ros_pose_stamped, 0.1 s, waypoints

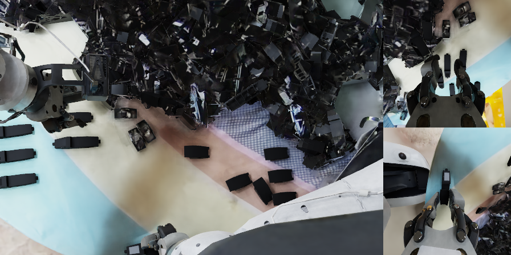R 220 95 31, 21 33 -92, 97 6 25, 23. L 473 200 46, -3 -42 -91, -100 8 0, 31. Camera 173 47 990, 25 -4 -97, -15 -99 0
right_pose: {position: {x: 0.2199, y: 0.0952, z: 0.0307}, orientation: {x: -0.655, y: -0.728, z: -0.199, w: 0.033}}
right_gripper: {position: 0.0234}
left_pose: {position: {x: 0.4730, y: 0.1998, z: 0.0460}, orientation: {x: 0.664, y: -0.717, z: 0.146, w: 0.158}}
left_gripper: {position: 0.0312}

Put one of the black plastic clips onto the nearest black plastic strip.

right_pose: {position: {x: 0.2202, y: 0.0991, z: 0.0263}, orientation: {x: -0.655, y: -0.729, z: -0.199, w: 0.030}}
right_gripper: {position: 0.0000}
left_pose: {position: {x: 0.4733, y: 0.1995, z: 0.0460}, orientation: {x: 0.663, y: -0.717, z: 0.145, w: 0.158}}
left_gripper: {position: 0.0321}
